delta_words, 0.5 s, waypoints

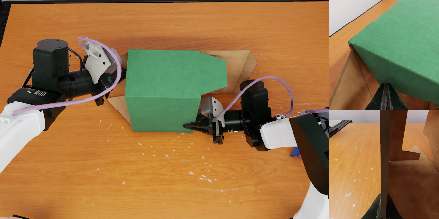R 46 787 295, -97 22 1, 2 3 100, 3. L -107 668 381, 78 44 44, 49 0 -87, 0. Camera 850, -2 92 40, 100 2 0

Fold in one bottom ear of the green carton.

R close 3 L left 41 down 3 near 19 tipaway 1 ccw 1 tipright 1
